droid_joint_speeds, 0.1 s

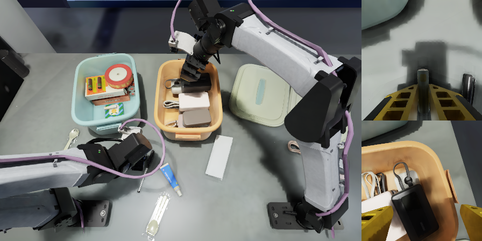R joints 35 132 130 -56 -5 -40, 459 -2 177, 39 37 -84, 91 -29 29, 85. L joints -54 78 24 -16 -21 -46, 186 184 13, 48 -5 -88, -8 -100 1, 13. Camera -8 23 608, 49 1 -87, 1 -100 0

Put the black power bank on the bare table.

[-0.01, 0.10, 0.20, -0.13, -0.04, -0.05, 0.11, 0.00, 0.00, 0.00, 0.00, 0.00, 0.00, 1.00]
